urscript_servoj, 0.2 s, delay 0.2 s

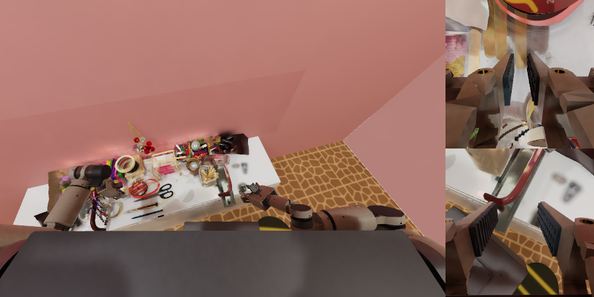R joints 132 -77 -7 106 4 -71 -118, 344 -111 165, 44 37 -82, 65 -76 0, 40. L joints -97 -84 89 -81 -6 83 59, 362 556 17, 0 0 -100, -84 -54 0, 13. Base. Head 0 58. Camera 129 -2 878, 53 0 -85, 0 -100 0
servoj([2.2995, -1.3516, -0.1152, 1.8417, 0.0678, -1.2322, -2.0512]) # right
rq_move(121) # right
servoj([-1.6946, -1.4709, 1.5492, -1.4159, -0.1016, 1.4431, 1.0347]) # left
rq_move(211) # left
set_base([0.000, 0.000, 0.0000])
set_head([0.0000, 1.0107])

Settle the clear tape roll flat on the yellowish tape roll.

servoj([-1.6948, -1.4701, 1.5493, -1.4418, -0.1025, 1.4694, 1.0384]) # left
rq_move(217) # left
